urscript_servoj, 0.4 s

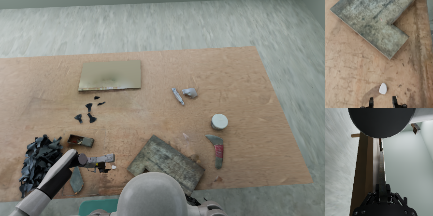R joints -65 40 -5 -96 -93 -19 -65, 87 -174 27, 63 78 -4, 12 -4 99, 15. L joints -113 87 137 -112 -25 17 -55, 294 298 68, 3 -37 -93, -100 -7 -1, 44. Camera 80 -37 1216, 46 -3 -89, -7 -100 0
servoj([-1.1405, 0.6903, -0.0921, -1.6779, -1.6294, -0.3323, -1.1275]) # right
rq_move(200) # right
servoj([-1.9717, 1.5100, 2.3915, -1.9602, -0.4342, 0.3017, -0.9591]) # left
rq_move(93) # left

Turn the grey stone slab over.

servoj([-1.1393, 0.6897, -0.0938, -1.6870, -1.6257, -0.3405, -1.1428]) # right
rq_move(255) # right
rq_move(91) # left
